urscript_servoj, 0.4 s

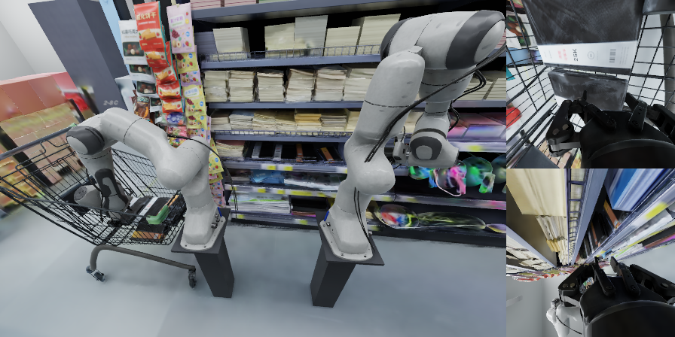R joints -97 0 36 -156 64 100 111, 323 -434 165, 62 71 -35, -23 -26 -94, 35. L joints 84 57 -4 -104 -54 158 46, 125 884 -168, 35 3 -94, -93 9 -35, 87. Camera -526 -7 689, 80 11 -58, 10 -99 -6
servoj([-1.6963, 0.0029, 0.6239, -2.7253, 1.1101, 1.7449, 1.9437]) # right
rq_move(153) # right
servoj([1.4585, 0.9938, -0.0633, -1.8165, -0.9410, 2.7514, 0.8110]) # left
rq_move(1) # left

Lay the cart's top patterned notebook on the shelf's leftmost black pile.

servoj([1.4816, 1.0258, -0.0963, -1.7764, -0.9468, 2.7296, 0.8216]) # left
